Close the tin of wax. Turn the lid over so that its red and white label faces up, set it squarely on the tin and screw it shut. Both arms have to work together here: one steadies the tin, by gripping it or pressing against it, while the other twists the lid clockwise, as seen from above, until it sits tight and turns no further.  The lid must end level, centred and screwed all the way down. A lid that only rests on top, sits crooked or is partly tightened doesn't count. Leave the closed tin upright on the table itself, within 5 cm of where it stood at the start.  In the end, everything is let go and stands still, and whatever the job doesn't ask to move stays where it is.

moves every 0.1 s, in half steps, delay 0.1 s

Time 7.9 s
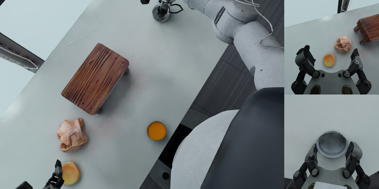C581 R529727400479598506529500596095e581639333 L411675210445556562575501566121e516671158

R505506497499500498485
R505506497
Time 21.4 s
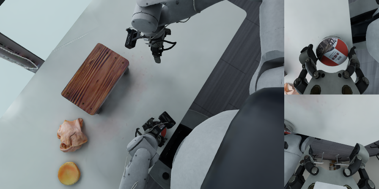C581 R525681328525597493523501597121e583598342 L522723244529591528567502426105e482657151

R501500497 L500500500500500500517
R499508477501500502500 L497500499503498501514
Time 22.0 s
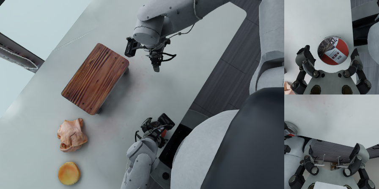C581 R523685317520598494525500597121e580596341 L521723244528588539572508431120e483655144

R498544365501496509500 L471494471543464493500
R499546357501496509500 L470498462545462492500
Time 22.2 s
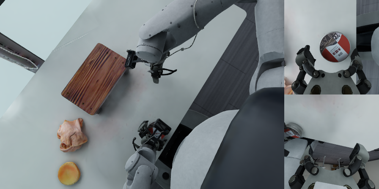C581 R523689305516599496525500597121e576598341 L518721243524580555580516442120e485650134

R499548357501496509500 L472500461545462492500
R501548356500494507500 L478506459543462493500
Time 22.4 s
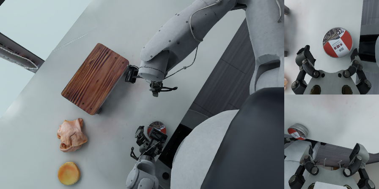C581 R522694292512599497525500597121e569601339 L514720241518567572588523457120e488645125

R501546359501494509500 L483512456543464493500
R496546366508496512500e339446397 L494516461536470493500
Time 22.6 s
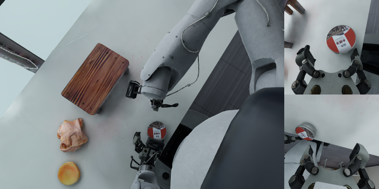C581 R521698278510599494525503597121e559600336 L512719238508553584593526474120e491643119

R498550358509496511500e343482381 L497520466527476494500
R500550361509494511500e365516381 L501512483518484495500
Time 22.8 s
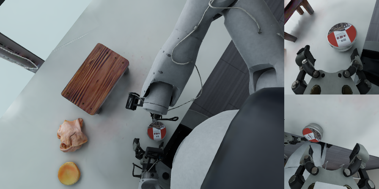C581 R520701266506600495526503597121e546597328 L511720234500542591596527487120e495643117

R499548371507494510500e394542390 L500510488509490499500e526510495
R502532408503494505500 L498502497
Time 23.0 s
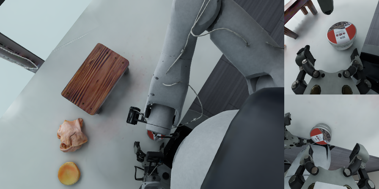C581 R520706253501600499525501597121e534598317 L511722233497537593596526493120e498644117

R499520441
R497510473e479500468 L496500501
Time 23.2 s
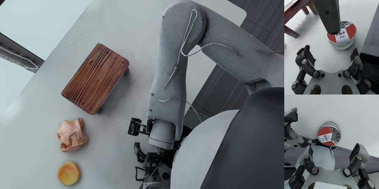C581 R520709245500600500523500597121e528602310 L511722232496536593597526495120e499645117

R498504489e491488482 L496500501
R493500504
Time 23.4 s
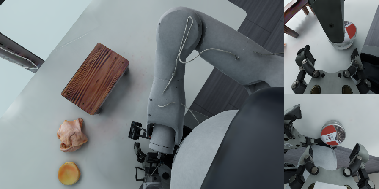C581 R521710242500600499523501597121e527602308 L511722232495536593596526495120e499645117

R494500502
R496502501
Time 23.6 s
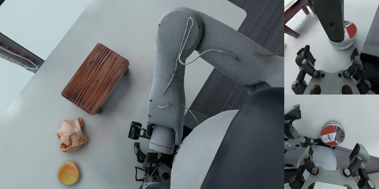C581 R521710243500600500522500597121e526601307 L511722232495536593596526495120e499645117

R496502501
hold
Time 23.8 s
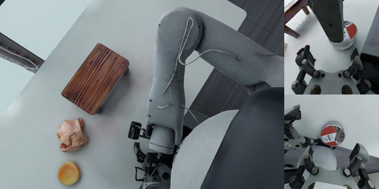C581 R520710243500600500523500597121e526601307 L511722232495536593596526495120e499645117

hold
hold
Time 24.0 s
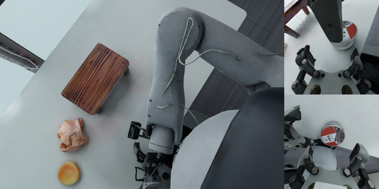C581 R520710243500600500523500597121e526601307 L511722232495536593596526495120e499645117

hold
R500508500
R500516500
R500534500e484492472
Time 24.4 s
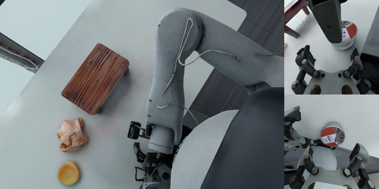C581 R520711243500600500523500597121e526602306 L511722232495536593596526495120e499645117

R500546500e479494461
R497548507
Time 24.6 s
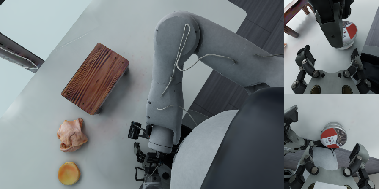C581 R520715242500600499523501597121e525602304 L511722232495536593596526495120e499645117

R498546504
R503536501e486502468
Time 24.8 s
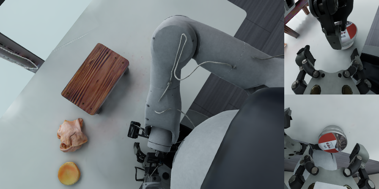C581 R519719243500600500523500597121e523603301 L511722232495536593596526495120e499645117

R504524499e486490468 L501500502
R498510504 L498498504
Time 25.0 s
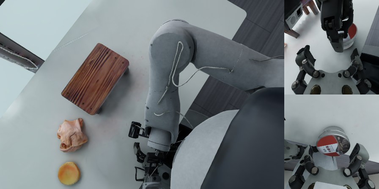C581 R520723242500600499523501597121e522603299 L511722232495536593596526495120e499645117

R497504502 L497500507
R498500501499500503460 L493498512
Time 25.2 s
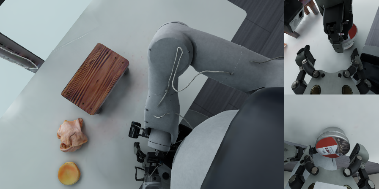C581 R520723243500600500523500597121e521603297 L511722233495536593596526495120e499645117

R501500502498500501460e495488489 L493498514
R504500502500502500469e497486488 L491498515
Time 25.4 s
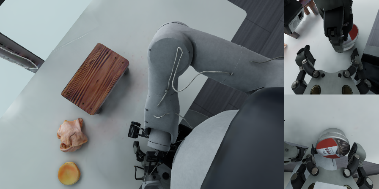C581 R519724243499600499523501597108e521603297 L510722234495536593596526495120e499645117

R506500501502502499475 L494498516
R504500499500514500475 L494500513
